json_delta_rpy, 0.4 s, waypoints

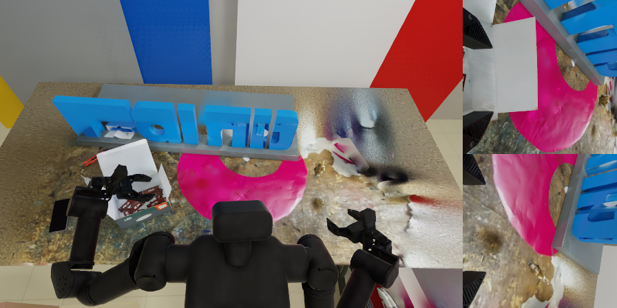R 266 -444 160, 75 31 -59, 38 -93 -1, 103. L 382 362 164, 31 -73 -62, -92 -39 0, 80. Camera -156 29 1258, 55 -2 -83, 0 -100 2

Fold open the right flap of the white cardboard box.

{"left": {"position": {"x": 12.3, "y": -21.4, "z": -2.4}, "rotation": {"roll": -3.9, "pitch": -1.4, "yaw": 0.2}, "grip": 0.43}}
